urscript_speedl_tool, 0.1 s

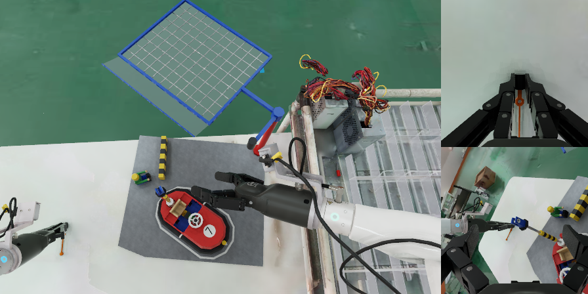R -17 587 132, -87 38 31, 48 73 49, 98. L -469 904 56, 0 93 36, 99 -4 10, 12. Camera 918, 4 94 34, 100 -4 0

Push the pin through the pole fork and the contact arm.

speedl(in_tool([0.000, 0.000, 0.000, 0.00, 0.00, 0.00]), a=5) # right
rq_move(4) # right
speedl(in_tool([0.021, -0.016, -0.060, 0.04, -0.06, -0.04]), a=5) # left
rq_move(255) # left
